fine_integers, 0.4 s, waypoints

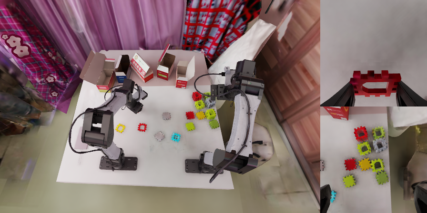R 278 -272 294, 44 1 -90, 2 -100 0, 98. L 323 156 51, 23 -22 -95, -64 -77 2, 50. Camera -140 3 944, 47 1 -88, 4 -100 0
27767,-27215,29374,-30557,-252,-7174,9820,32298,15558,5060,28061,-10065,4502,5022

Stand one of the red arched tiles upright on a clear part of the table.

27763,-27211,29379,-30555,-252,-7174,9820,36426,12902,7639,26277,-7650,10257,4660
